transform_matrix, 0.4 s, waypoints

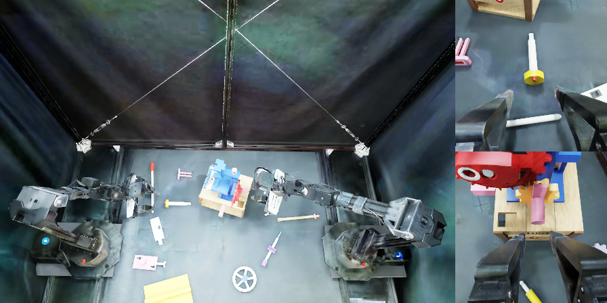R 179 -108 138, 21 70 -69, 97 -26 3, 27. L 175 254 46, 4 -80 -60, -100 -3 -2, 48. Camera -214 21 1231, 45 -3 -89, 0 -100 3
right matrix: 0.155 0.966 0.206 0.179 0.669 -0.257 0.698 -0.108 0.727 0.030 -0.686 0.138; gripper: 0.027
left matrix: 0.001 -0.999 0.042 0.175 -0.596 -0.035 -0.803 0.254 0.803 -0.024 -0.595 0.046; gripper: 0.048

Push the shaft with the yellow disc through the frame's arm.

right matrix: 0.155 0.966 0.206 0.178 0.669 -0.256 0.698 -0.107 0.727 0.030 -0.686 0.138; gripper: 0.028
left matrix: 0.014 -0.999 0.034 0.174 -0.602 -0.035 -0.798 0.256 0.798 -0.009 -0.602 0.042
